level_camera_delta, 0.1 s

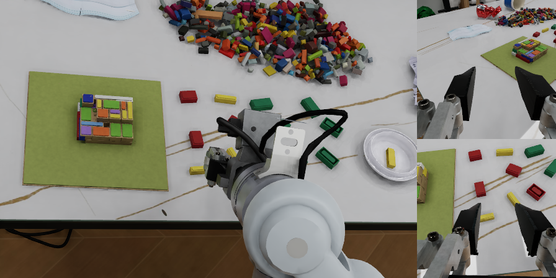R 208 782 573, -3 67 74, 100 5 0, 37. L -157 736 522, 52 24 82, 84 4 -55, 44. Camera 854, 18 78 59, 97 -23 0

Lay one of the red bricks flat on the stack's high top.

R492497549491486496499 L531492525497513501499
